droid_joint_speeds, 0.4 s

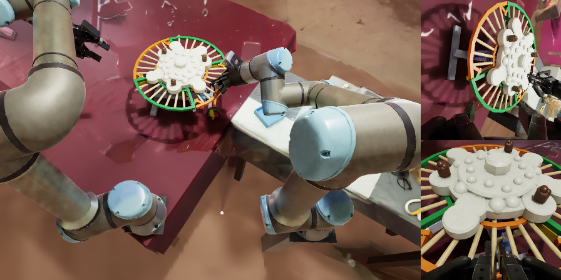R joints 98 -87 128 -161 -54 130, 465 56 198, 32 64 -70, 91 -40 5, 11. L joints 111 -82 84 -73 -130 205, 460 436 350, -1 -69 -72, 6 -72 69, 60. Camera -198 44 975, 47 3 -88, 3 -100 -1

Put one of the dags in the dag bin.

[-0.01, -0.03, 0.00, 0.02, 0.00, -0.01, 0.88, -0.01, 0.00, 0.00, 0.00, 0.00, -0.01, 0.31]
